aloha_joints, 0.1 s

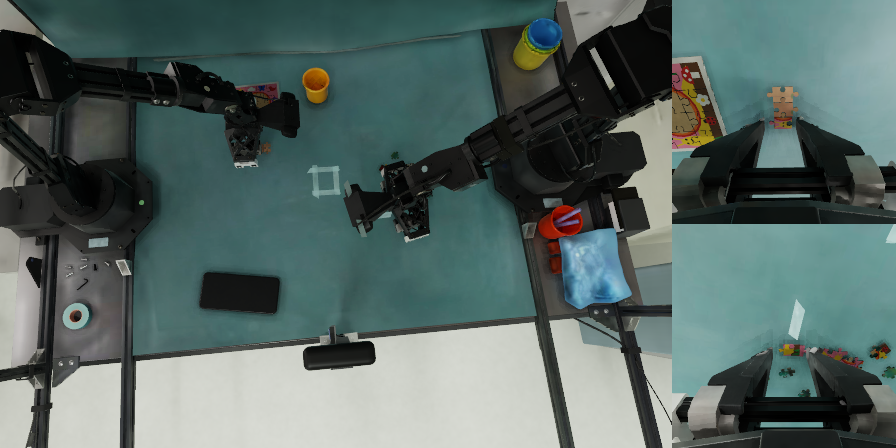R joints 13 9 35 0 45 1, -74 -154 26, 0 1 -100, 98 21 0, 34. L joints 19 13 33 0 44 21, 113 152 15, 0 0 -100, -100 3 0, 32. Camera -271 -8 861, 21 -1 -98, -10 -100 -1
[0.331, 0.222, 0.571, 0.000, 0.765, 0.358, 0.47, 0.231, 0.153, 0.616, 0.002, 0.791, 0.011, 0.51]

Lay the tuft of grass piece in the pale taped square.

[0.332, 0.220, 0.574, -0.004, 0.759, 0.366, 0.57, 0.227, 0.179, 0.626, 0.007, 0.763, 0.008, 0.49]
